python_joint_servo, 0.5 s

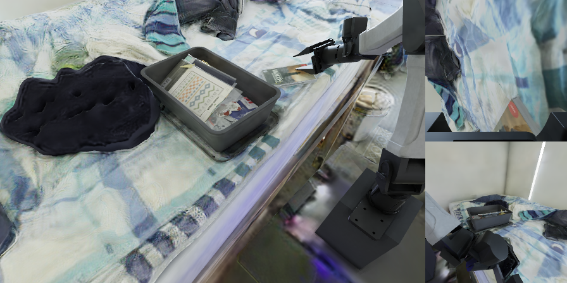R joints -45 121 72 11 -29 69, 444 -277 88, 82 -14 -55, -54 9 -83, 42. Camera 63 497 612, 47 -45 -76, -69 -73 0
arm.servo_j([-0.787, 2.117, 1.253, 0.185, -0.509, 1.198])
arm.gripper.move(0.042)

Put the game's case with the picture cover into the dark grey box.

arm.servo_j([-0.891, 1.936, 1.093, 0.106, -0.603, 1.109])
arm.gripper.move(0.044)
